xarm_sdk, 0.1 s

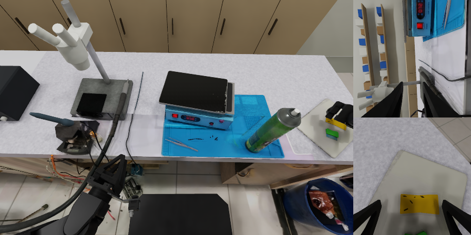R 533 -630 57, 56 -37 -74, -55 -84 0, 90. L 340 182 128, 92 -34 -17, -16 6 -98, 29. Base. Camera 218 24 587, 50 0 -86, 0 -100 0
right.set_servo_cartesian([532.7, -630.2, 57.3, -180.0, -42.1, -33.3])
right.set_gripper_position(768)
left.set_servo_cartesian([340.0, 181.5, 128.0, -100.1, 0.1, -110.2])
left.set_gripper_position(246)
base.move(0.0, 0.0, 0.0)

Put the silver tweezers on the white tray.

right.set_servo_cartesian([503.8, -602.5, 64.8, -181.7, -42.6, -27.9])
right.set_gripper_position(772)
left.set_servo_cartesian([340.0, 181.5, 127.9, -100.1, 0.2, -110.2])
left.set_gripper_position(250)
